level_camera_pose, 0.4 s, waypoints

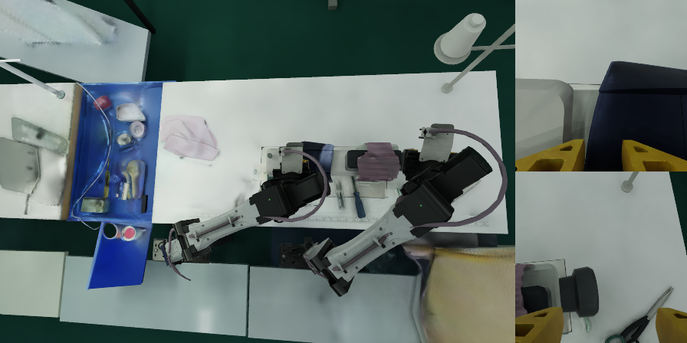R 291 790 141, 28 78 56, 96 -24 -16, 50. L -20 908 148, 10 76 65, 99 -10 -3, 19. Camera 1151, -14 98 14, 99 14 0
R573698285528578556596476484050 L495727287510576565599490497019

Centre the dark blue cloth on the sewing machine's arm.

R573697285528578556596477485050 L494731289509577563600491497018
